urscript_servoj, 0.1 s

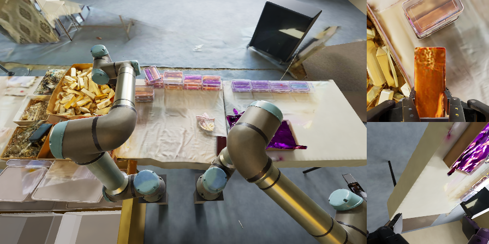R joints -42 -90 105 -101 -39 -65, -56 -745 313, 62 -48 -62, 78 50 39, 87. L joints 99 -77 88 -101 -90 -142, 552 387 240, 0 0 -100, -49 -87 0, 41. Camera -161 1 1050, 51 -3 -86, -3 -100 1
servoj([-0.7294, -1.5751, 1.8347, -1.7644, -0.6721, -1.1430]) # right
rq_move(1) # right
servoj([1.7203, -1.3513, 1.5400, -1.7673, -1.5678, -2.4700]) # left
rq_move(135) # left

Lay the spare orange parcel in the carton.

servoj([1.7585, -1.3446, 1.5147, -1.7492, -1.5678, -2.4881]) # left
rq_move(250) # left
